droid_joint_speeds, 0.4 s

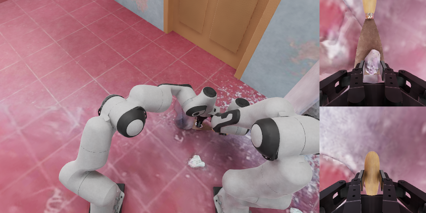R joints -15 2 16 -159 8 162 54, 385 -328 80, 1 5 -100, -96 27 0, 27. L joints -25 41 -31 -97 26 129 -5, 421 -185 105, -1 1 -100, -96 28 1, 28. Camera -146 27 1191, 53 3 -85, 3 -100 -1

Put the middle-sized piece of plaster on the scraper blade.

[0.00, 0.01, 0.00, 0.01, 0.00, -0.02, 0.00, 1.00, 0.00, 0.01, 0.00, 0.00, 0.01, 0.01, 0.00, 1.00]
